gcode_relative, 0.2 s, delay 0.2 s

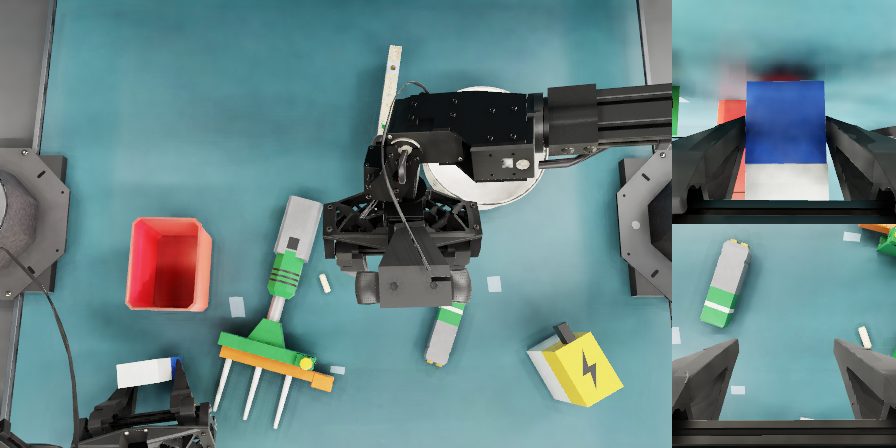R -83 -60 150, -47 -5 -88, -1 100 -6, 62. L -197 229 40, 76 11 -64, -13 99 1, 46. Camera -158 7 791, 20 0 -98, 1 -100 0

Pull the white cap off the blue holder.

T1 G91 G1 X1.8 Y15.7 Z-6.1 A-0.9 B-0.4 C-4.1 S63.2
T2 G91 G1 X6.4 Y-16.8 Z15.4 A-1.6 B2.0 C-2.5 S32.6
